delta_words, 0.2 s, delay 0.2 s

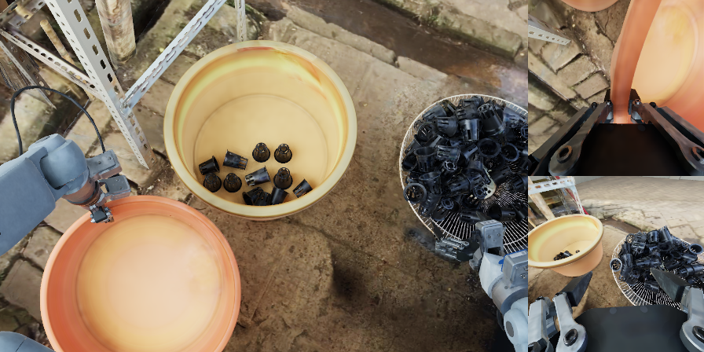R 408 1063 279, -17 59 79, 98 -1 22, 101. L -349 1123 294, 4 100 -6, 46 -7 -89, 15. Camera 1452, 0 94 33, 100 0 0

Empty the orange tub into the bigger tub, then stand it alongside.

L left 33 down 124 near 15 tipnear 9 ccw 9 tipright 5 close 15
